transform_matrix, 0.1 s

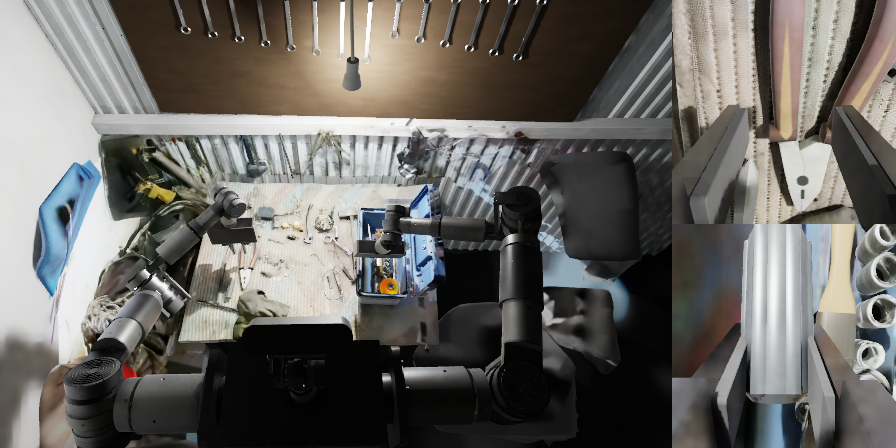R 519 -197 101, 36 7 -93, -1 -100 -8, 19. L 561 264 69, -9 0 -100, 3 -100 0, 31. Camera -138 -50 1319, 54 -2 -84, -3 -100 1
right matrix: 0.935 -0.010 0.356 0.519 -0.039 -0.997 0.073 -0.197 0.354 -0.082 -0.932 0.101; gripper: 0.019
left matrix: 0.996 0.033 -0.088 0.561 0.033 -0.999 -0.004 0.264 -0.088 0.002 -0.996 0.069; gripper: 0.031

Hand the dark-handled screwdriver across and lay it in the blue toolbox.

right matrix: 0.934 -0.011 0.357 0.519 -0.042 -0.996 0.078 -0.197 0.355 -0.087 -0.931 0.097; gripper: 0.000
left matrix: 0.996 0.026 -0.088 0.562 0.026 -1.000 0.004 0.264 -0.088 -0.006 -0.996 0.061
